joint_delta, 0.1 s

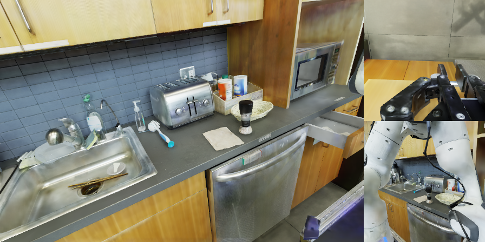R joints -51 33 -10 -137 41 169 -100, 178 -431 -102, 4 -1 -100, 2 100 -1, 20. Camera -36 613 435, 83 -37 -42, -46 -88 -14

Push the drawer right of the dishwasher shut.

R463518568540543498485499
